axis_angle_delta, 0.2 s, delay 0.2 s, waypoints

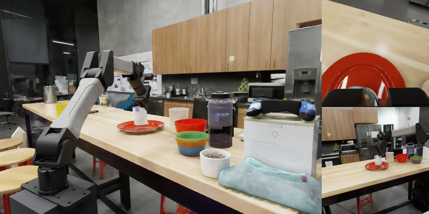R 594 139 112, 70 7 -71, 13 -99 2, 5. Camera -265 -484 263, 84 52 -13, 52 -85 -3

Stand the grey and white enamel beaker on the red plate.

position: 0.9 0.6 -1.6; rotation: 0.75 -0.41 -0.52 1.5; gripper: 0.0
